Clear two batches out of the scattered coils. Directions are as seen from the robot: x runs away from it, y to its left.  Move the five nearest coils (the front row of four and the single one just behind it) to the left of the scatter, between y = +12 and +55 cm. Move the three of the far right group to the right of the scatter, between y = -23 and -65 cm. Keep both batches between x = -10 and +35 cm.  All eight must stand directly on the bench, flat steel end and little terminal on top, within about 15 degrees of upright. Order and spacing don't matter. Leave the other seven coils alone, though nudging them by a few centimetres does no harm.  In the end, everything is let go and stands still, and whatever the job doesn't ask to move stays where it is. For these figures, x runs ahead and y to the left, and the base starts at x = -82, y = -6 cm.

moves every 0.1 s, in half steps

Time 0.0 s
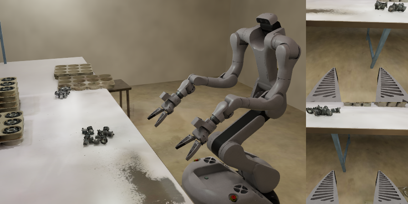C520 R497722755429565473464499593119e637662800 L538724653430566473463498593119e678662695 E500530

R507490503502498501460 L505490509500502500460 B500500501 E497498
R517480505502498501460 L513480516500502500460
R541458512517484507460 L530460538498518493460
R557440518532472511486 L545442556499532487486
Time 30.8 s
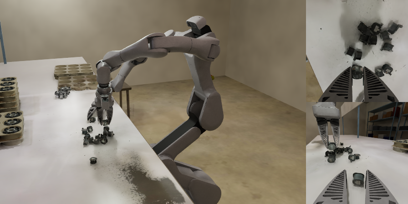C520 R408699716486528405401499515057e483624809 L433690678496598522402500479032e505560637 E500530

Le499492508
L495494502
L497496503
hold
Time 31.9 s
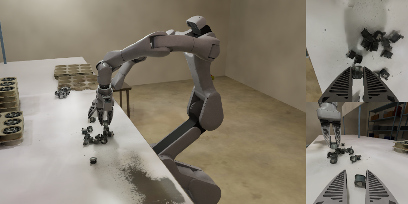C520 R410696717487529405401499514057e483619813 L433688672492596525407502463032e508559630 E500530

R492468514515502495500 L513494417519420496490
R492482510526502493500 L513496423524412494490
R481474505533504493490 L518504427530410490490
R481474504536504495490 L519508428533410487490
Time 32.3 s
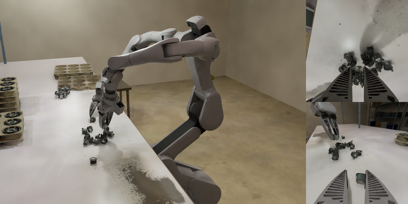C520 R411695720489548413401502514049e483605819 L434686659477591534445517418032e521563612 E500530

R480472501536504495494 L519508430536412486490
R481474499536502495500 L517508434538414485490
R484480496537502493500 L513506434543418484490
R487486495540502492500 L509506433545418483490
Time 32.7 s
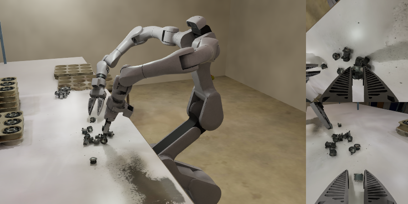C520 R409692720491570429401504516046e481594820 L437685648464583542502546411032e535570598 E500530

R492492493544502491500 L509508433548420482490
R495494492544502491500 L513510434551422479490
R496492488543502493500 L513510434554426478490
R495494490543502493500 L512512432554428476490
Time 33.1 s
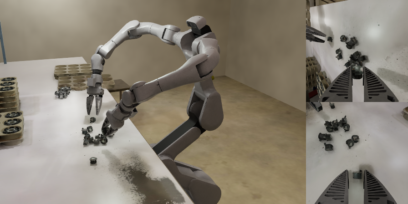C520 R408692719494588453402504519046e470584809 L438685638451572549550570448032e548577592 E500530

R498496489544500491500 L512516432558430473490
R495498492546502492500 L514516432560432472490e541544488
R499498491543502493500 L515518433563436471490e531546493
R502500490542502493500 L522528438565440470490
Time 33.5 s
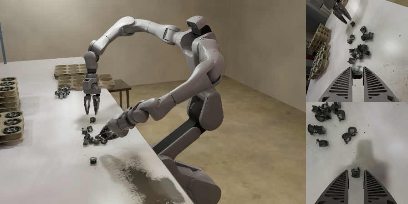C520 R406691719498598481403502522046e460577787 L439685626439558553573567511032e555584590 E500530

R505502491540502492500 L523530442568446469490
R507500488538502491500 L520526443570450469490
R506500490535502492500 L519532445573454468490
R501500492534500496500 L518536447573458466490
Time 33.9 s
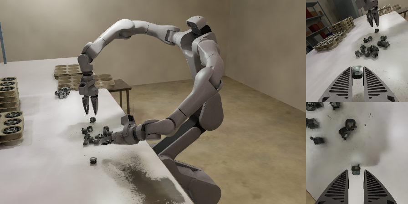C520 R406690718503600506403501524046e457577762 L441687614430544556570531564032e553594591 E500530

R502500490527500498500 L520554448563466471490
R505498487519500496500 L519570445553474475490
R505498491511500498500 L518578470530486484490
R503500493 L516576498510496491490
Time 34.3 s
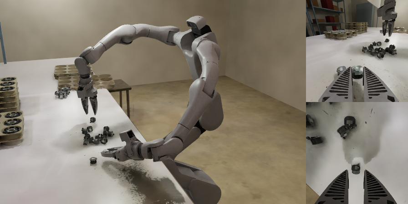C520 R406689716504598518403500524046e459582748 L443696605426536557561501579032e547608596 E500530

L508550507
L504528506
R504502501 L503512503500500500527
R504502501 L501506503500500500527
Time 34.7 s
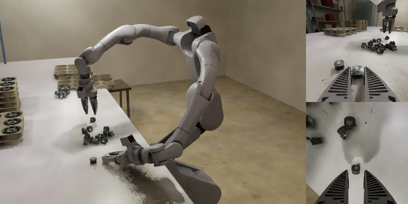C520 R406689716504598518403500524046e459582748 L443701606426536557561500579046e545613599 E500530

L499502502500500500520
L500502500
hold
hold
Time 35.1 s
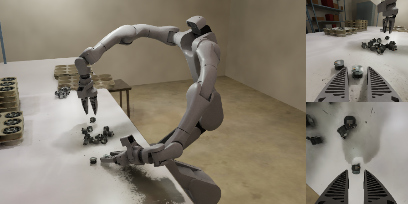C520 R407689717504598518403500524046e459582747 L443702606426536557561500579057e545613599 E500530

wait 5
R501512503504498500500 L505486498
R502522505507494498500 L509472493
R503536508509492499500 L516446498488506504500
R504544506507492498500 L519426507477510510500
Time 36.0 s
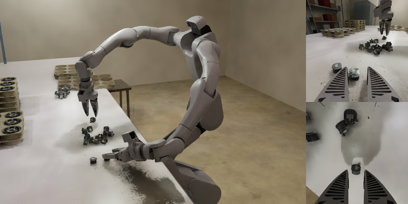C520 R407694718504597523402499522046e460586745 L446696608428538558564504577057e549606595 E500530

R504542506 L503422531451524526500
R500536504 L491440550430538537500
R498528506 L483454560423548543488
R497522503 L482462557420554546488
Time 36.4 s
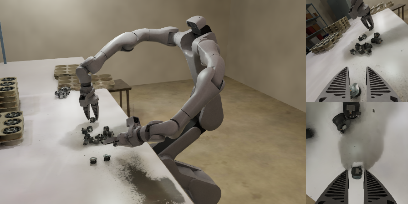C520 R408700720505597525402500520046e460591744 L447689617433549557574547547047e556592590 E500530

R497518501 L484470558420560546495
R497514501 L481470559417564547500
R496508499497500501473 L481474559419568548500
R497504497498500499473 L479478558419572548500
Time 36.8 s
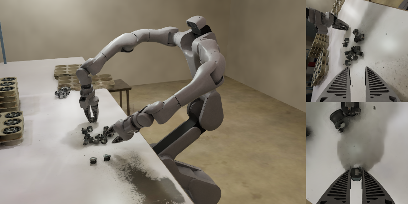C520 R408702720505597525402499520033e460592744 L445687628442560555563576483045e557584590 E500530

R500494496498500499486 L479480558424574546500
R499486497500500500486 L480480563429576543500
R497462497499500502486 L480482563438576538500e474486507
R496444499e493446508 L482486564443576536500e467490508
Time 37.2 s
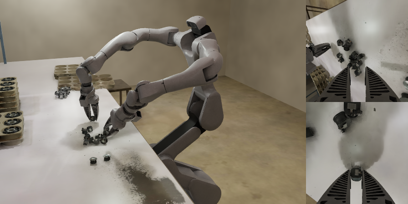C520 R409699720505597525402500520033e460589745 L441683638451571550515564425045e553579591 E500530

R494434498 L498506566450572528500
R490432498 L498502561456568526500
R496458499 L490490543469550520500
R496482499 L492492531480534514500
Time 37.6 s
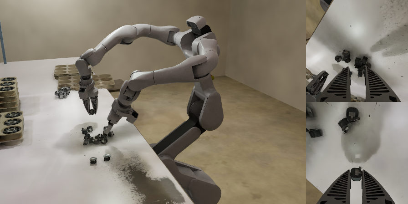C520 R408689720504597525402499520033e459581746 L440684647460578548474540412045e546577593 E500530

R500496500 L497494514491516507500
L499496508497506503500
hold
hold
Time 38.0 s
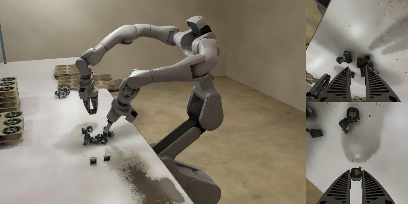C520 R408689720504597524402499520033e459581746 L440683649460578548469538413045e545576593 E500530

L497500497
L497500497
hold
hold
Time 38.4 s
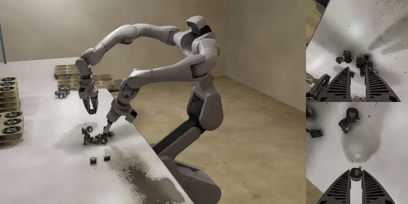C520 R408689720504597524402499520033e459580747 L440683648460579547468537413045e545576593 E500530

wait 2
R486492497495500502490 L498500510
R475484492492502505490 L495502517501500498500
R465480486476504512490 L493502536500504489500
R463480484463504518490 L490504548498508482500
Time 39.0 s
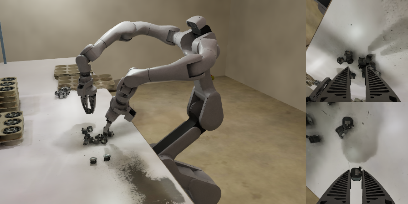C520 R403687717498599514403495522033e458577755 L439684653464580548469538413045e540575596 E500530

R459478495455508521490 L489502556490528492500
R460482493450510523490 L489500556485546500500
R458488492446510524490 L492500548481560510500
R458492488442510522490 L492498542480568518500
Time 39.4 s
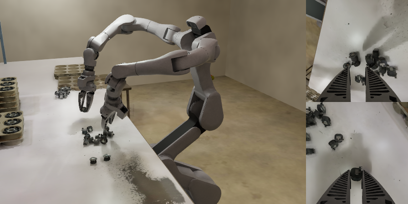C520 R395685715482596480405488530033e460574787 L437685661479585547440527425045e526572604 E500530

R457500483440510522490 L490494541483570521500
R457506483438510521490 L488492541487570523500
R464522492438510521490 L488494541488570525500
R469532496439510519490 L488498541489570528500
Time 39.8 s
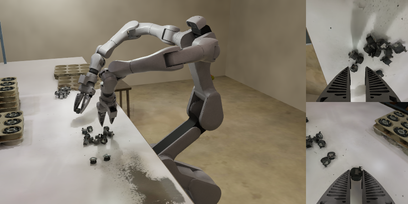C520 R386685711466576444409490541033e471588810 L435685668488588546408507462045e520570610 E500530

R481540499440506517490 L490500541492568531500
R486546503442504516490 L491504539493568534500
R496554505450504513490 L495510535493558528500
R504560501455502510490 L498514532496548522500
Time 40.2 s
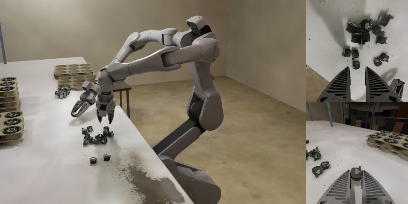C520 R381691711456545422412497548033e478605815 L433686675489588546401485505045e516571613 E500530

R512562496472498506490 L498518523499528514500
R518568498488498504490 L501522513499514508500e485496518
R513546494 L500516504499506502500e486486518
R509530493 L493492506
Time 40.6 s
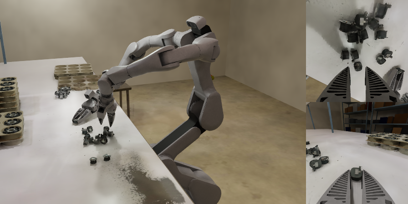C520 R382702711455537419412499548033e479616810 L433689677489588546403480516045e514571616 E500530

R505510493498498499526 L493492506
R505500493498498499526 L499500502
R504500495500498500520
R501498496
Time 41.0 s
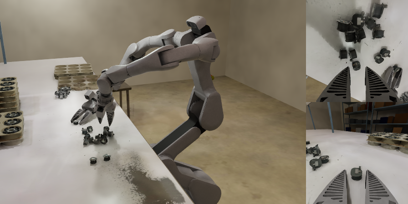C520 R383703711456536418412500548056e479618809 L433689678489588546403480516045e514571617 E500530

R503498497e506508502
R503500497e506508502
R509512504
R504506500
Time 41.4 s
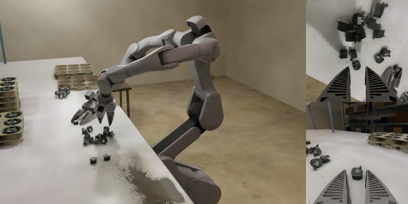C520 R383703711456537418412500547057e479618810 L433689678489588546403480516045e514571617 E500530

R499496497
R499496497
hold
hold
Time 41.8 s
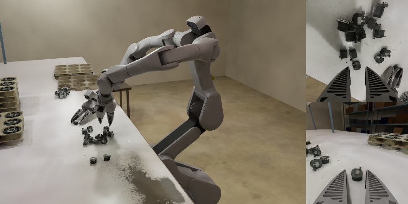C520 R383702710456536418412499547057e479618810 L433689678489588546403480516045e514571617 E500530

hold
hold
R503490503 L502510507
R503480508 L500520515
R504454517501502498500 L498532523499498502500
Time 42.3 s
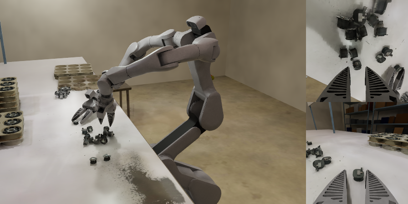C520 R385700711457537418411500546057e480615812 L433691680489588547403480516045e513572618 E500530

R508436523503502497500 L497540525
R510434506511506489500 L498538521
R511440489518512481500 L497534514e483508521
R512450475520512482500 L493528506e486504520
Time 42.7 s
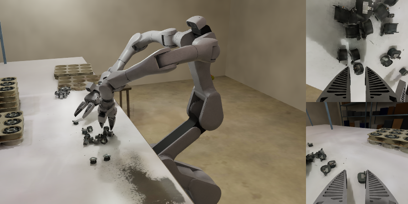C520 R389691711457549424414504551057e483604820 L433699683489588546403480515045e510575620 E500530

R511460472519510484500 L491514512
R508476480514506486500 L492508510
R504482484508504490500 L497512507
R497488492 L497506503499500502474
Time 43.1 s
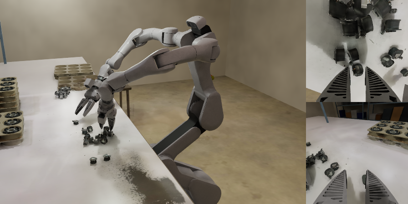C520 R391688708459559431417507555057e482599820 L433701685489588546403480515038e509576622 E500530

R498492493 L497502501499500502474
R497494497 L496500499499500502488
R497496497 L495500496499500502488
R496496499 L495500496499500502488
R496496499 L495492496
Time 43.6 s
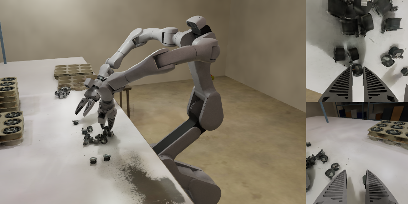C520 R391687708459559431417507555057e481598820 L433701686489588546403479515031e509576622 E500530

R496496499 L497484497
L497462497
L497446497
L496434500e509452499
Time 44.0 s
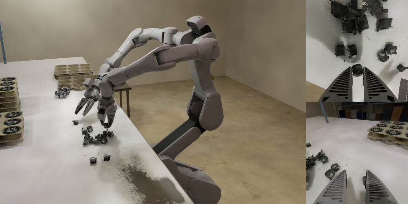C520 R391687707459559431417507555057e481598820 L433694685489588546403479516031e510571621 E500530

L496434499e508450501
L494456498
L496482500
hold
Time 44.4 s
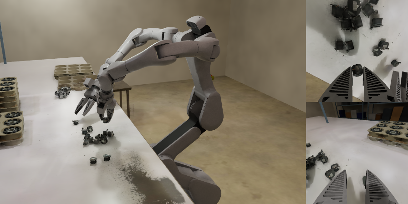C520 R391687707459559431417507555057e481598820 L432687685488588546404479516031e512566621 E500530

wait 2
R506502491503502499500 L502496484
R509502482505502498500 L504494467
R518500471515502495500 L506490425492500503490
R519498467525504491500 L504490390482500508490
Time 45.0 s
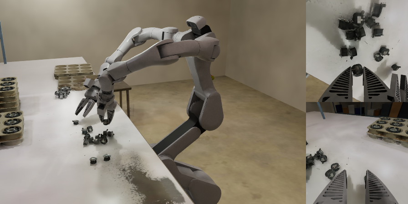C520 R392688705459566437419505558057e478596816 L434687675488590543404479516031e514563618 E500530

R525494458534504485500 L506486365466502517490
R524494456539506483500 L503484355453502522490
R524494456538514479500 L501480354444504523490e537416504
R523494457535522475500 L499480354442504522490e524424520
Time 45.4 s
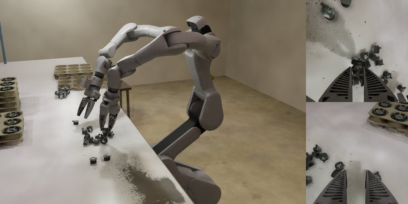C520 R397687698465585460427502568057e465588800 L437687646477597511407475526031e521552616 E500530

R522496459533524476500 L498480357440506522490
R521496459532526478500 L497482359438506521490
R519498456529530481500 L501490361438504516490
R521498452526532484500 L503494360437504514490e453484582
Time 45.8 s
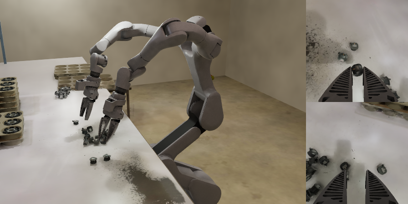C520 R401686691474595486444497583057e456583775 L439686615466589471410478538031e519545623 E500530

R526508446511536489500 L503500361436504509490e433508599
R529516438497538492500 L501498365436504509490
R518524460494526498500 L502514368440502506490
R507528481498512499500 L509526368441502503490e428612579
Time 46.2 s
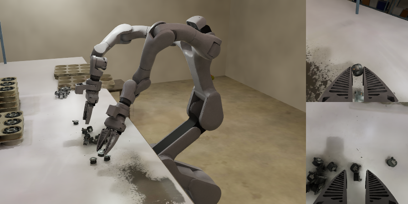C520 R405688681476597491461499592057e456585763 L441687585462567436411492544031e507554638 E500530

R505520493 L506544386459502501490e445614558
R501510498e500486496 L502556406474502501490
R500504500e499480497 L500560446487502499490
R493494495 L500560483
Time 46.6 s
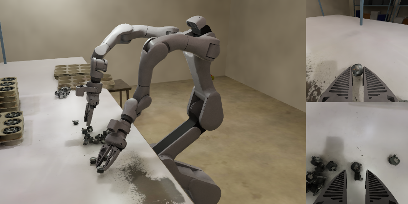C520 R406690681476597492462498593057e456585762 L442696568462555425411500545031e500573644 E500530

R495496496 L494540504
L497524501
L493510502499502502528
L492502503499502502528
